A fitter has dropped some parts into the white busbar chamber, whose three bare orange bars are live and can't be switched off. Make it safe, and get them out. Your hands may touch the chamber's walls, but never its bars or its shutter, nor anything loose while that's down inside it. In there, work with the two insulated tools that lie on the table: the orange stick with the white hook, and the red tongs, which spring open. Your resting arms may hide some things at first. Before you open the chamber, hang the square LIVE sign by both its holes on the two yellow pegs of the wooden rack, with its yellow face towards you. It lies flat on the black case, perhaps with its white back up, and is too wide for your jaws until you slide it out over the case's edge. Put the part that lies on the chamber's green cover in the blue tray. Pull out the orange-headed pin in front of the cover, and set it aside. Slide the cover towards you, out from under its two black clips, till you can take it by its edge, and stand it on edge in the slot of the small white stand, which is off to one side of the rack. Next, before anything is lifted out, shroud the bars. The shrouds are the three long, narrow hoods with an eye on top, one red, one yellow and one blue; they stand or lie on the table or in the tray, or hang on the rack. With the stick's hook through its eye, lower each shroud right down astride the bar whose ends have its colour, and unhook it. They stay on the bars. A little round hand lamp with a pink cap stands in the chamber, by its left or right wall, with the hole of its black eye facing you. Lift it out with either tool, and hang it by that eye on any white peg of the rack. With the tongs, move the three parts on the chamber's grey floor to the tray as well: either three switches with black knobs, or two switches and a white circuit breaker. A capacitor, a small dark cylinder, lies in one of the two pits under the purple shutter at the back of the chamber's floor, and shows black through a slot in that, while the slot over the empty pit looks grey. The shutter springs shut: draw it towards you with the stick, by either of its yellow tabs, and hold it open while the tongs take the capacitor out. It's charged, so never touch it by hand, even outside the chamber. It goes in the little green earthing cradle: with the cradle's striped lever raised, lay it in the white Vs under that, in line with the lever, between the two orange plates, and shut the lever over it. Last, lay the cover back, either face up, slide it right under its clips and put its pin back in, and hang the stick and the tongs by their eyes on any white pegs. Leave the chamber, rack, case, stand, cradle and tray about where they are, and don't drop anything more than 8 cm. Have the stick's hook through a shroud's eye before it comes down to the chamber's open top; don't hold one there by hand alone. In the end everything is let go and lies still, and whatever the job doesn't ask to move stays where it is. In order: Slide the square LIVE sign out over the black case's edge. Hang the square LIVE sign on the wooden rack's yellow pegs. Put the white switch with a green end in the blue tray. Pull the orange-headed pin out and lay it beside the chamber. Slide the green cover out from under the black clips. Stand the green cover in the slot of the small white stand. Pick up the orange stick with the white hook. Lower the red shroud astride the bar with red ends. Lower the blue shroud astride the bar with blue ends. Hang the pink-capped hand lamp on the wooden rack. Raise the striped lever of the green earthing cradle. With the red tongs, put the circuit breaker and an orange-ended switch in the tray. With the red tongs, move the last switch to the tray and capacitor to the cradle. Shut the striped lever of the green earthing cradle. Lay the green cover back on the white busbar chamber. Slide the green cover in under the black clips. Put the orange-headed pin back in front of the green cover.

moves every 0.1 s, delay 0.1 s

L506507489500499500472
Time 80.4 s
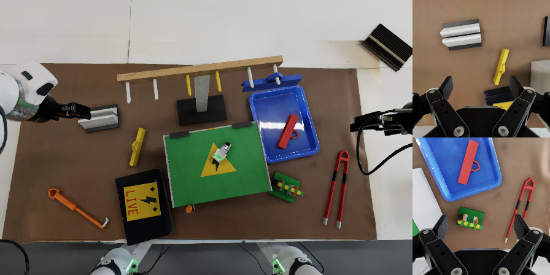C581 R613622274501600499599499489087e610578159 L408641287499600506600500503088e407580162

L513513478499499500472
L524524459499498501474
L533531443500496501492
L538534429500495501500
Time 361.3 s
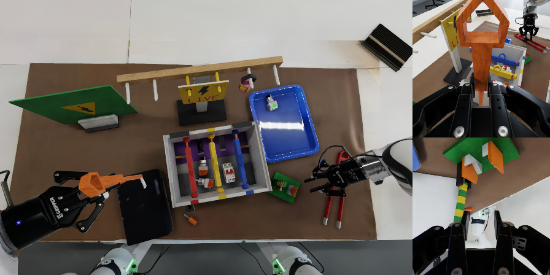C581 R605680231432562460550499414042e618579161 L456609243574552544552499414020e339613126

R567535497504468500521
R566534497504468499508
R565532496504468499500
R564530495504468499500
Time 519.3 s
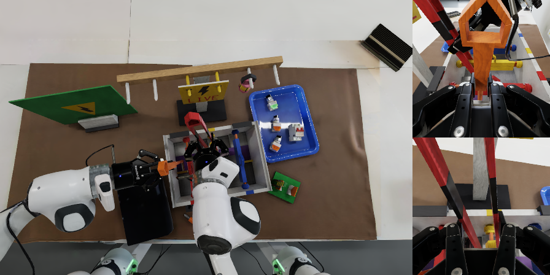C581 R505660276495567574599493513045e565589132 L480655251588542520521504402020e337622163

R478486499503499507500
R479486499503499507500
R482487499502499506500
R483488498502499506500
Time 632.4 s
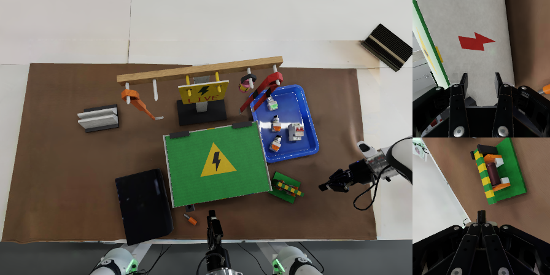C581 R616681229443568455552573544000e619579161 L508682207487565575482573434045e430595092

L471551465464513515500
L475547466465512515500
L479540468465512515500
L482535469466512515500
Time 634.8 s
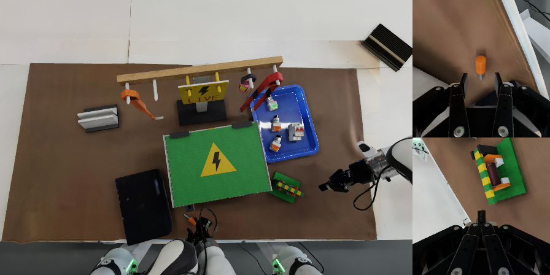C581 R616681229443568455552573544000e619579161 L494704191471594518443499418045e423578132

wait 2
L500502501
L500505501
L500506501
L500509501
L500512502
L500512502
L500514504
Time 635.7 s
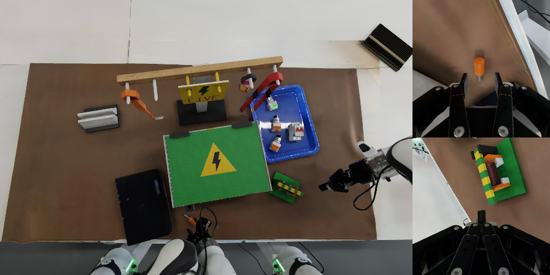C581 R616681229443568455552573544000e619579161 L494706190471594517443497418045e423578133

L500514506504500499500
L501514506504499499500
L500514506504499499500
L500515506504499499500
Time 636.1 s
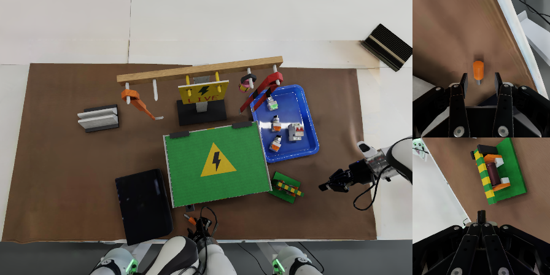C581 R616681229443568455552573544000e619579161 L494708190471594516443497418045e424578136

L500513506504499499500
L500513505504499499500
L501513505504500499500
L501513505504500499500
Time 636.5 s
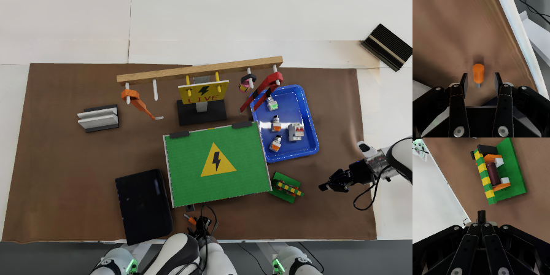C581 R616681229443568455552573544000e619579161 L494710190471594516443497418045e424578139

L501513505504500499500
L501514505503499499500
L501514505503499499500
L501514504503499498500
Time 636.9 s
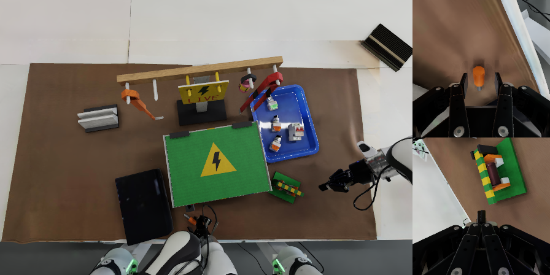C581 R616681229443568455552573544000e619579161 L493712191470594517443497418045e425578142

L502514504503499498500
L502513504503500498500
L501513504504500498500
L502513504504500498500
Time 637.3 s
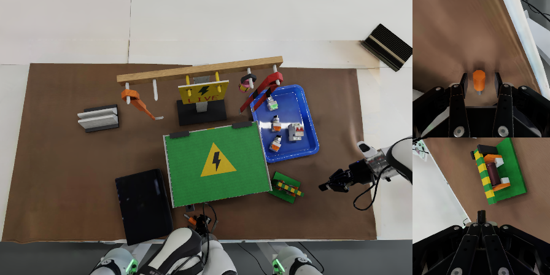C581 R616681229443568455552573544000e619579161 L493715191470594517443496418045e425578145

L501514504504499498500
L501514503503499498500
L500500500500500500500
L500500500
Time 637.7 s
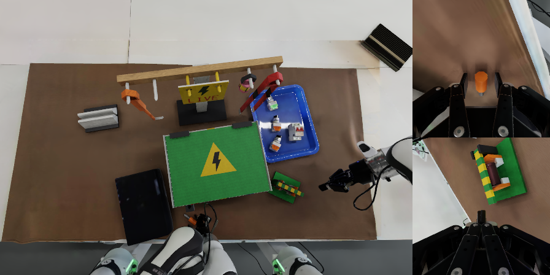C581 R616681229443568455552573544000e619579161 L494715192470594519443498418045e425579147

hold
hold
L500499500
L500498500
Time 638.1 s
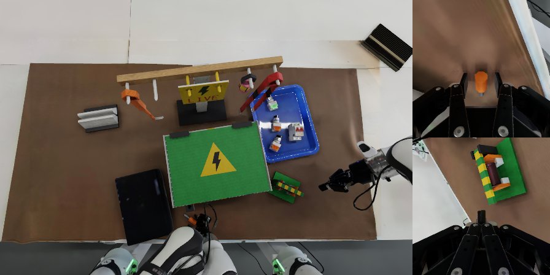C581 R616681229443568455552573544000e619579161 L494715191470594518443498418045e425579147

L500498500501500500460
L500498501501500500460
L499498501501500500460
L498499500501500500475
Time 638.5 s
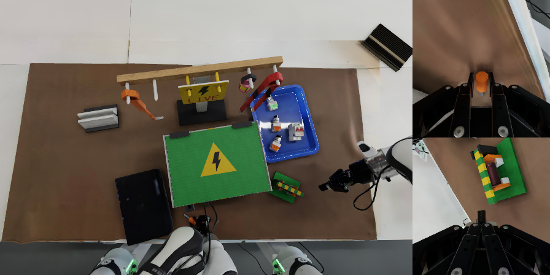C581 R616681229443568455552573544000e619579161 L494715192471594518443498418022e425579147

L498500500501500500482
L498500500501500500482
L498500500501500500482
L497500500
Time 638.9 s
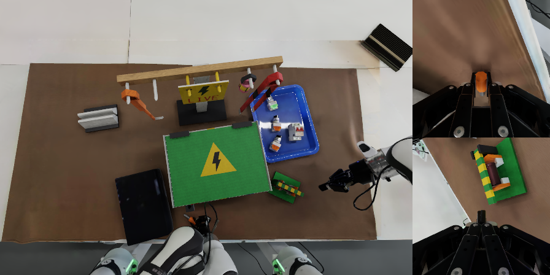C581 R616681229443568455552573544000e619579161 L494715191471594518443498418018e425579147

L497500500
L497500500
L497500500
L498500501
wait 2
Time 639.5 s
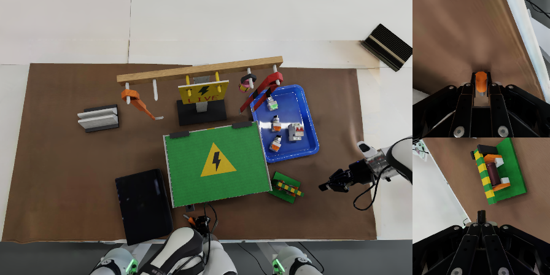C581 R616681229443568455552573544000e619579161 L494715191470594518443498418018e425579146

hold
hold
hold
hold
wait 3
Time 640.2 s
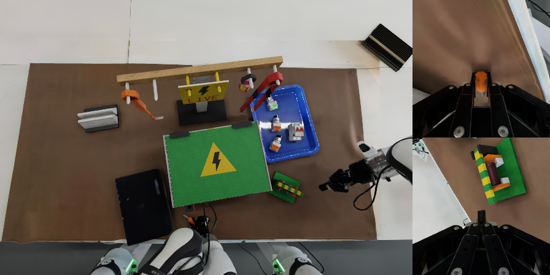C581 R616681229443568455552573544000e619579161 L493715191470594519443498418018e425578145

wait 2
L500487500
L500475500
L500456502500501498490
L499440506501502495490
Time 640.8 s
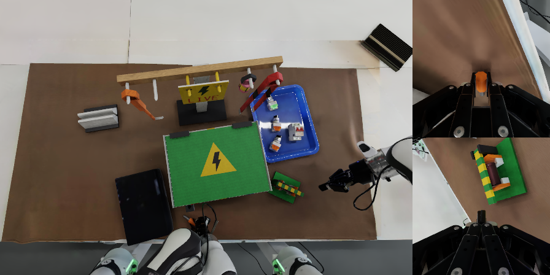C581 R616681229443568455552573544000e619579161 L494712191472595515444497417018e424578139

L497424507499504488490
L495415507497506481490
L493417505495507476490
L490425502493508473490
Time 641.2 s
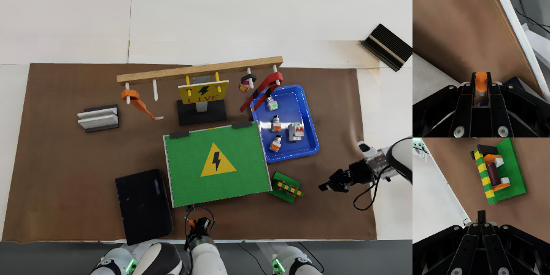C581 R616681229443568455552573544000e619579161 L496693194487598512441502419018e417579121

L490443497491508473490
L492458493488508473490
L495471491487508473490
L497478491486509473490
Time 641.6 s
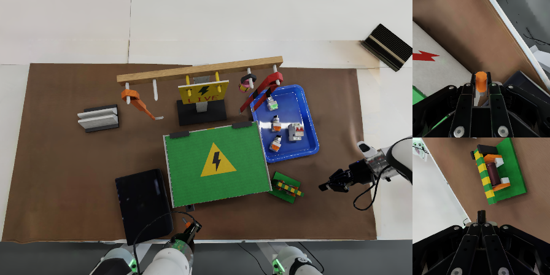C581 R616681229443568455552573544000e619579161 L494671197523597504438518423018e401582108

L499480491486509473490
L500480492487509473490
L501479491487509472490
L501478490486509472490
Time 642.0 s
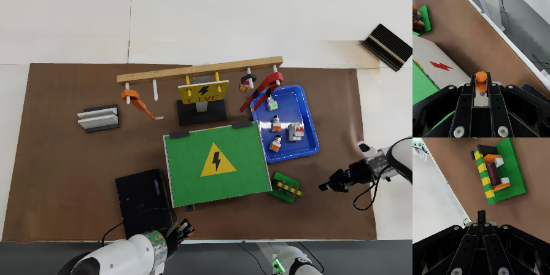C581 R616681229443568455552573544000e619579161 L494663198552585492440529426018e392582109

L501477488486510472490
L501476488486510471490
L502477489487510473490
L502479490487510475490
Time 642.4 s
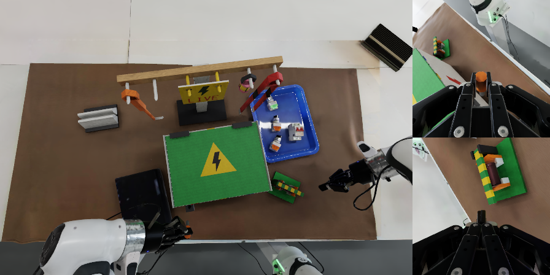C581 R616681229443568455552573544000e619579161 L494655198574564479445540427018e385583113

L502485495489508480490
L503492500490507484490
L504502507492506490490
L504509511493506494490
